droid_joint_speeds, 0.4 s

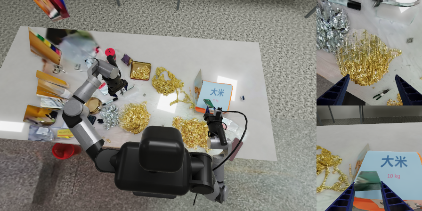R joints 21 -28 -21 -138 -39 45 -88, 389 -365 220, 93 2 -36, 1 -100 -1, 43. L joints -90 68 -73 -72 105 91 17, 436 274 243, -5 -5 -100, 71 -70 0, 75. Camera 58 -12 1209, 30 2 -95, 8 -100 1

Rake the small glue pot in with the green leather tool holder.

[-0.05, -0.09, -0.19, 0.18, -0.07, 0.02, 0.07, 1.00, -0.02, 0.00, -0.04, 0.00, 0.02, -0.02, 0.00, 0.28]
